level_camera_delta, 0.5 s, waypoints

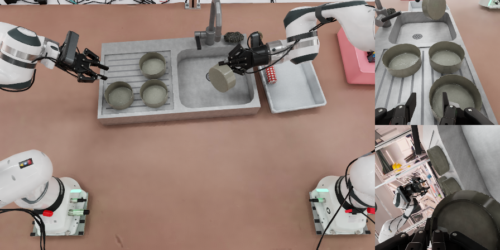R 128 835 578, -98 16 -14, 21 88 -42, 7. L -331 849 550, 77 63 -1, -1 0 -100, 43. Camera 1037, -1 93 36, 100 1 0

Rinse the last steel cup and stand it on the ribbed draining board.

R498491486508496503493 L500500500500500500499
